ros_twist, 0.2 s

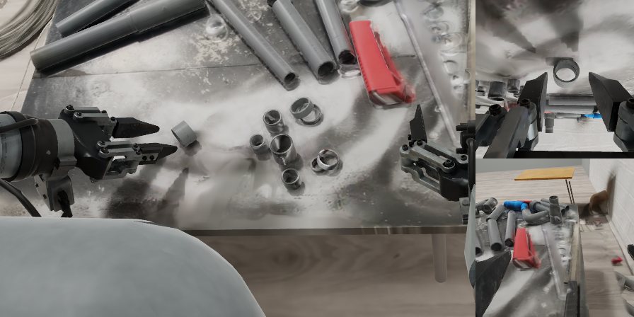R 416 -213 116, 95 14 -29, 14 -99 -3, 101. L 432 131 32, 50 -49 -71, 71 71 0, 38. Camera -3 -199 699, 50 29 -82, 15 -96 -25

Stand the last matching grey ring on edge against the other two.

right_twist: {linear: {x: 0.000, y: 0.000, z: 0.000}, angular: {x: 0.00, y: 0.00, z: 0.00}}
right_gripper: {position: 0.101}
left_twist: {linear: {x: 0.007, y: -0.026, z: 0.080}, angular: {x: -0.31, y: 0.29, z: 0.34}}
left_gripper: {position: 0.039}
